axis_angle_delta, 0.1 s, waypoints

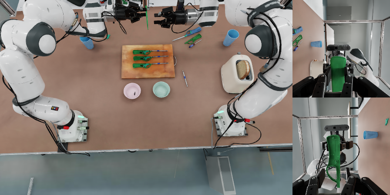R 519 -49 348, -2 100 0, -1 0 -100, 51. L 569 14 354, 2 -100 1, -1 1 100, 33. Camera -230 25 1098, 33 0 -94, -4 -100 -1

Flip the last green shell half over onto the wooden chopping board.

right position: 0.1 0.1 0.1; rotation: -0.93 0.08 -0.35 0.7; gripper: 5.1
left position: -0.3 0.2 -0.1; rotation: 0.76 0.61 -0.23 0.5; gripper: 0.0
